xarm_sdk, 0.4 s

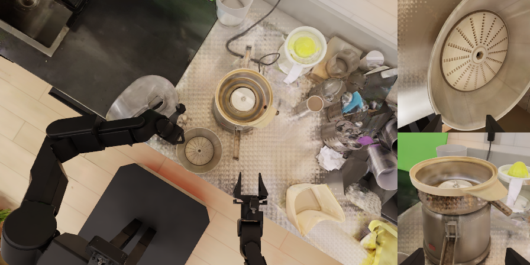R 432 -237 271, 87 48 -13, 48 -87 0, 59. L 421 35 113, -4 -55 -83, -1 -83 55, 32. Camera 386 -72 1392, 7 4 -100, 52 -86 0
right.set_servo_cartesian([432.3, -237.2, 271.0, 178.9, -82.5, 30.1])
right.set_gripper_position(502)
left.set_servo_cartesian([421.1, 34.9, 113.2, 146.6, 1.5, -1.8])
left.set_gripper_position(272)

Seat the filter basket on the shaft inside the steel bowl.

right.set_servo_cartesian([432.2, -237.2, 271.0, 178.5, -82.6, 30.5])
right.set_gripper_position(507)
left.set_servo_cartesian([414.7, 51.8, 101.2, 145.1, 4.4, 2.5])
left.set_gripper_position(281)
